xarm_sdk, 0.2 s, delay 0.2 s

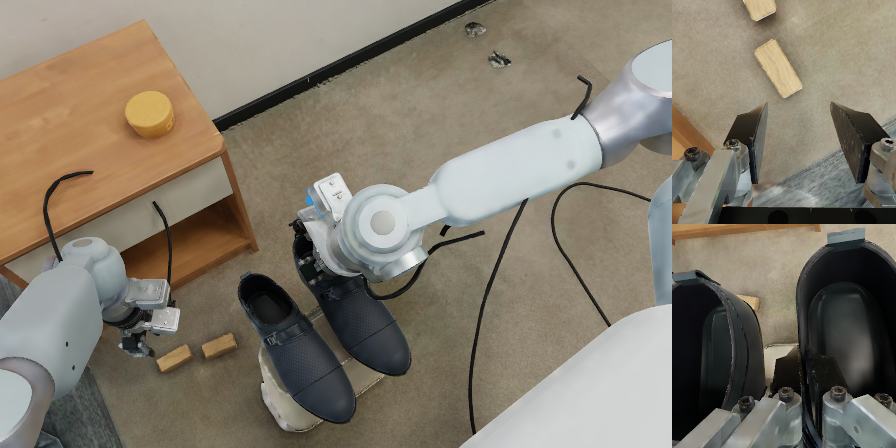R 427 -69 352, 32 18 -93, 2 -98 -18, 5. L 542 212 157, -9 1 -100, -82 56 8, 42. Camera 121 86 1202, 37 -26 -89, -56 -83 0
right.set_servo_cartesian([427.2, -69.5, 352.1, -169.0, -18.5, -2.6])
right.set_gripper_position(42)
left.set_servo_cartesian([542.3, 211.6, 156.8, 175.3, -2.4, -124.0])
left.set_gripper_position(349)

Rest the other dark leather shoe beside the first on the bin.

right.set_servo_cartesian([421.0, -67.4, 342.2, -169.0, -18.3, -2.5])
right.set_gripper_position(143)
left.set_servo_cartesian([544.0, 210.0, 131.1, 176.7, -1.3, -115.0])
left.set_gripper_position(408)
